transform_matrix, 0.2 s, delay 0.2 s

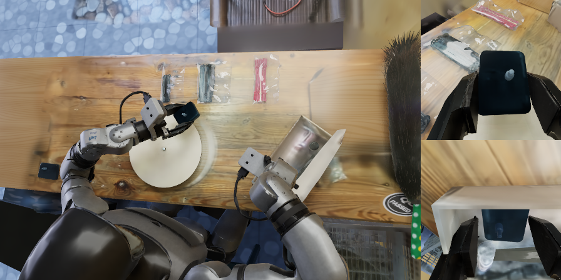R 227 -181 18, -1 -1 -100, 98 -21 -1, 52. L 287 82 73, 68 -56 -47, -58 -81 11, 47. Camera 221 -146 708, 5 22 -97, 39 -90 -19
right matrix: 0.214 0.977 -0.013 0.227 0.977 -0.214 -0.006 -0.181 -0.009 -0.012 -1.000 0.018; gripper: 0.052
left matrix: 0.442 -0.582 0.683 0.287 -0.202 -0.806 -0.556 0.082 0.874 0.108 -0.473 0.073; gripper: 0.047

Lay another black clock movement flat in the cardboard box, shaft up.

right matrix: 0.215 0.977 -0.008 0.228 0.977 -0.215 -0.005 -0.181 -0.006 -0.007 -1.000 0.029; gripper: 0.051
left matrix: 0.413 -0.677 0.609 0.284 -0.281 -0.731 -0.622 0.053 0.866 0.085 -0.492 0.070; gripper: 0.030
